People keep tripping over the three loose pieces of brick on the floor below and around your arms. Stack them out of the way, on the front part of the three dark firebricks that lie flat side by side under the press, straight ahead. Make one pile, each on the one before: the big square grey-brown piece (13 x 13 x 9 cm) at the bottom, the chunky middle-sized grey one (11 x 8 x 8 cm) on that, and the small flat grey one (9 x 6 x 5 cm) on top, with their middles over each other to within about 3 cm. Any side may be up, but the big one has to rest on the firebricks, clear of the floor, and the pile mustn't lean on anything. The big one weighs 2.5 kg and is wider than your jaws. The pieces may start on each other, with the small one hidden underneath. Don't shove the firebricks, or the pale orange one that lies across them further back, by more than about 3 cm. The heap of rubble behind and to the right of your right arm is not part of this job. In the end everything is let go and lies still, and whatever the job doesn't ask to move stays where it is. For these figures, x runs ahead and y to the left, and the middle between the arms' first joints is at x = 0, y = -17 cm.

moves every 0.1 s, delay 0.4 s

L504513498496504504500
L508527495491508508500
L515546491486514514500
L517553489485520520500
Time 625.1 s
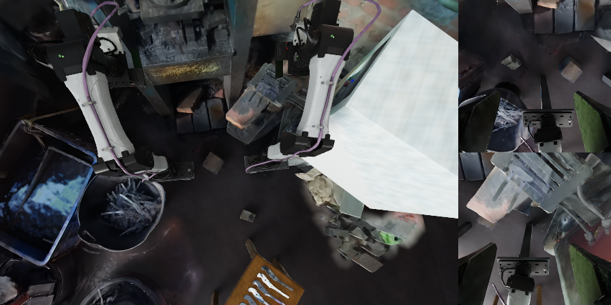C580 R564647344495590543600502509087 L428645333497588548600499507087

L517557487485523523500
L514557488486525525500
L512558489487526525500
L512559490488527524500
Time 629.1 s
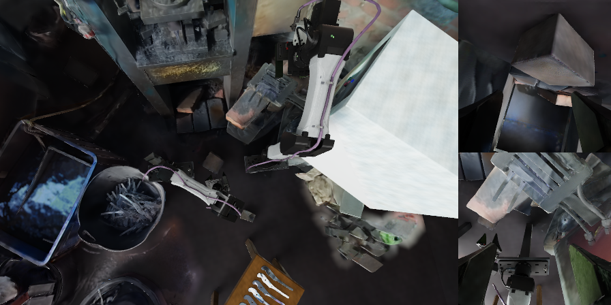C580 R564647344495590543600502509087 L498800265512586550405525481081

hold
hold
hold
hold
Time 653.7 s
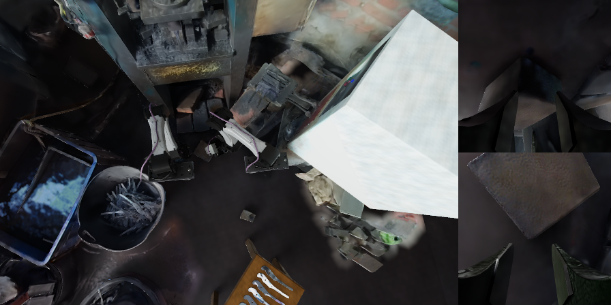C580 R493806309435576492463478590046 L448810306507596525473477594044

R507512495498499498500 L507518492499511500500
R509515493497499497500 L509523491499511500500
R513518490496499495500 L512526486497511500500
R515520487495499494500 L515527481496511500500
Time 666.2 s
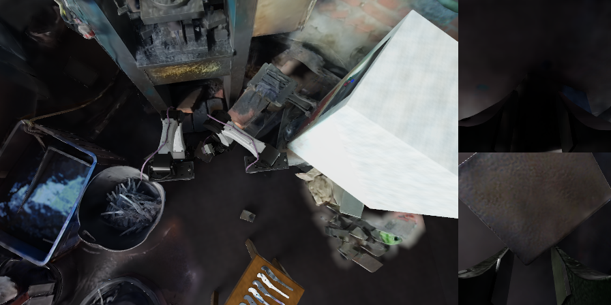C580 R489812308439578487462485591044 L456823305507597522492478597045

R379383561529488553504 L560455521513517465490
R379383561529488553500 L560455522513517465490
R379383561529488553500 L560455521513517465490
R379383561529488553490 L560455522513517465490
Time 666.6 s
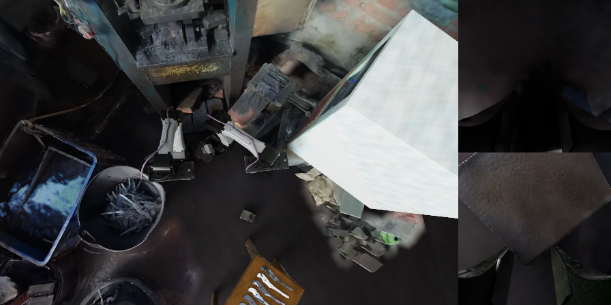C580 R489812308439578487462485591044 L456823305507597522492478597045

R381380561529487553490 L561451523513516464490
R382378562529487552490 L562446524514516463490
R383374563529486552490 L561441525515515462490
R383372565529486552490 L560438527515514462490
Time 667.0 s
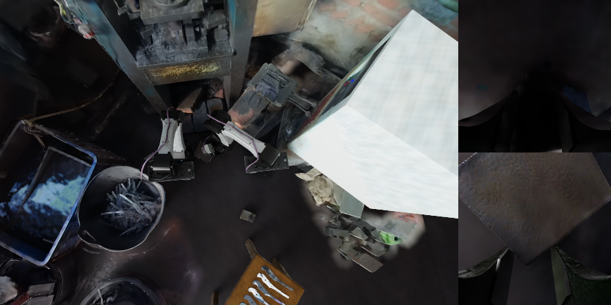C580 R489812308439578487462485591044 L456823305507597522492478597045

R384371565529486551490 L559437528515514462490
R385372564528485550490 L558436528516515462490
R386373562527485549490 L558436527516516462490
R386375560527485549490 L557437525516517463490
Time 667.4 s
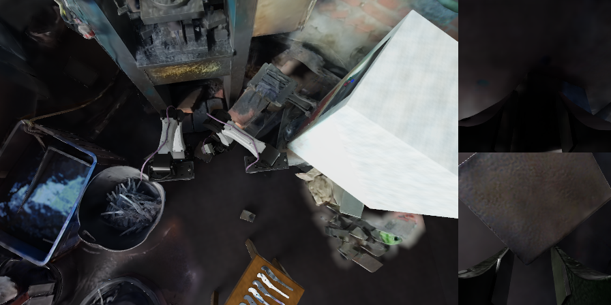C580 R489809308439578487462485591043 L456821305507597522491478597045

R387378558526485549490 L557439523515518463490
R387380557526485549504 L557442522515519464490
R388383556526485549500 L558445520515519464490
R389384554526485550500 L559448519515519464490
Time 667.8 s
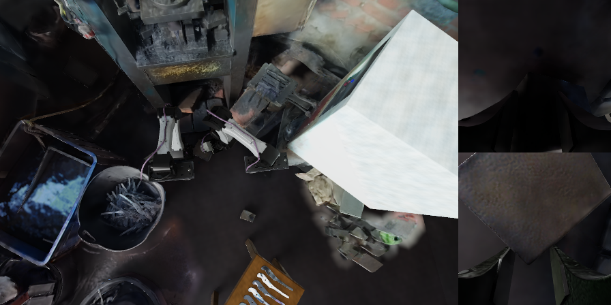C580 R487804310439578488461484591041 L454816306507597523486478597045

R390387553525485550500 L560450518515519464490
R391389552525485550500 L561452517514519464490
R391389552525485550500 L561452517514520464490
R391389552525485550500 L561452517514520464490
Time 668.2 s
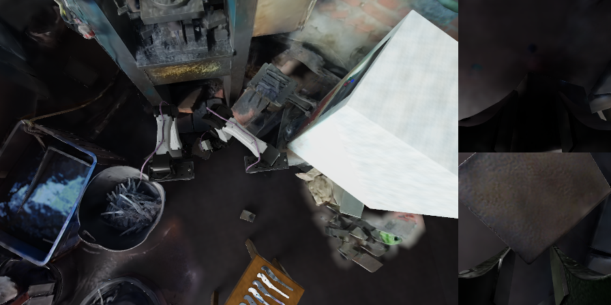C580 R486800312439579488460484590041 L453812307506597524485478596045

R391389552525485550500 L561452517514520464490
R391390552525485550500 L561452517514520464490
R392390551525485550500 L561453516514520464490
R392390551525485550500 L562453516514520464490
R378387552523485552500 L556455509510520464490
R364384554521485554500 L550458502505520464490
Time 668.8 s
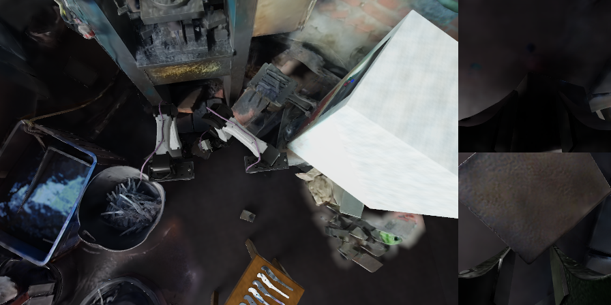C580 R485799312439579488460483590041 L453812308506597524484477596045

R356384551519484555500 L543460504504520465490
R351383547518483556500 L539462507504520465490
R352382545517483556500 L541462506504520464490
R353380542516483556500 L544463504504520463490
R354379540517482556500 L547462498502519461490
R354378537516482556500 L550461493501517460490
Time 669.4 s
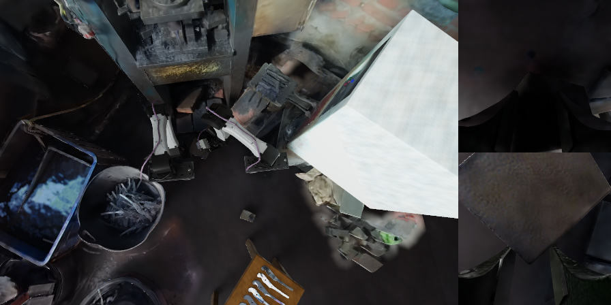C580 R481800313439578486460485591040 L448811308505598521483480597045

R355377535516481556500 L553460489500516458490
R357377534516481555500 L557460486499515457490
R357376534517482555500 L560460486499515456490
R358375535518482555500 L562459486499514454490
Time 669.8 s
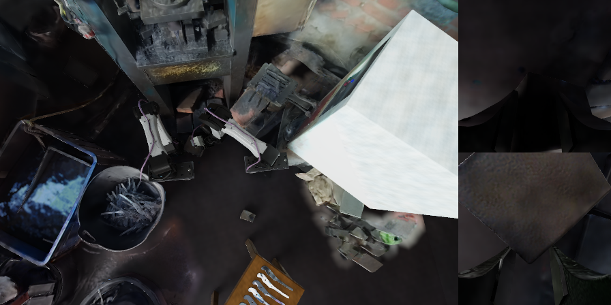C580 R473800317437576486462486592040 L439811311503598518485482597044

R359373537519482555500 L565459486500513454490
R359372538520482555500 L567458487500512454490
R364372536521482555500 L572459486500511454490
R368371534522483556500 L576461484500511454490
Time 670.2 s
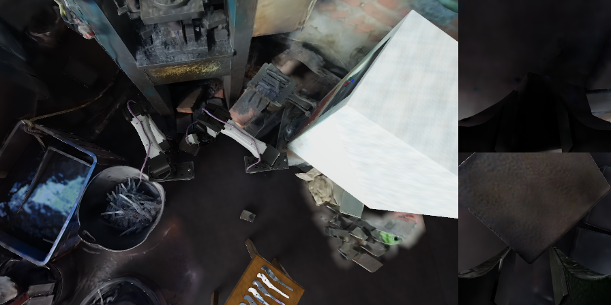C580 R465799319436576484463489592040 L431810314502599516486485598044

R373373531522483556500 L582462481500511454490
R376374528522482555500 L585462478500511455490
R377374528522482555500 L586462476500511455490
R377374528522482555500 L586462476500511455490
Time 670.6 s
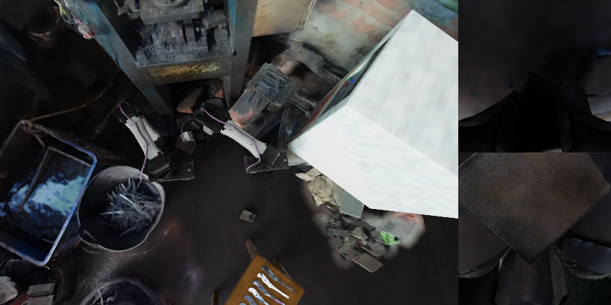C580 R458798322436575484464489592040 L425809317503599516486484598044

R377374528522482555500 L586462477500511455490
R377374528522482555500 L586462477500511455490
R377374528522482555500 L586462477500511455490
R377374528522482555500 L586462477500511455490
R377375533522481555500 L584463482499511456490
R377377538522480555500 L582464488498511456490
R377378543521479554500 L578464499499510457490
R378379547522479554500 L575463508500509457490
R380378547522478553500 L576460515501509457490
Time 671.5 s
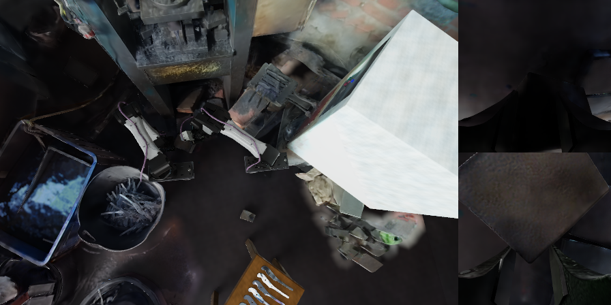C580 R458798323436575484464489593040 L425809318503599516486484598044

R382379546521477552500 L577458520502509457490
R385379545521476551500 L581458518502509455490
R387381544520476550500 L584459515502509454490
R388383542520476549500 L586461513501509454490
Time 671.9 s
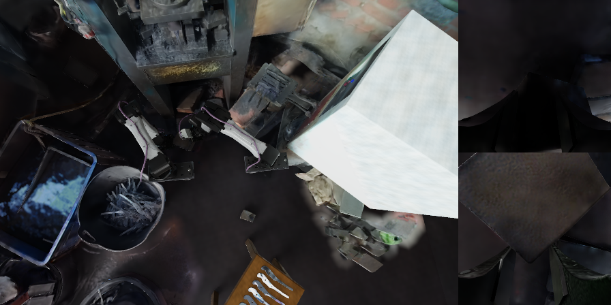C580 R456798327437576484464489593040 L422810322504599516487485598044

R390385541519476548500 L587463511500509454490
R391387542518476548500 L589466510499510455490
R392388542518476548500 L590469509499510455490
R394392541518476548500 L590471511500510456490
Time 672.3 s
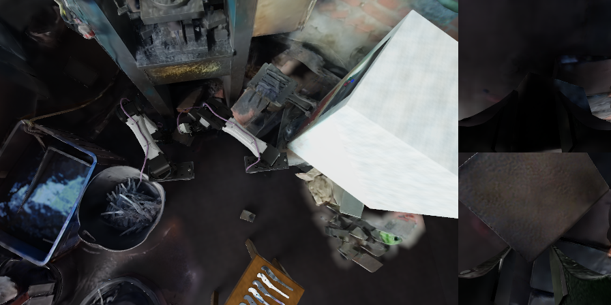C580 R454797335437576485464488593040 L421810331506598518486483598044

R395395538518476548500 L590474511500511457490
R397398534517476547500 L589480508499511460490
R398400532517475547500 L587484506498512462490
R398401529517475548500 L586486504498512464490
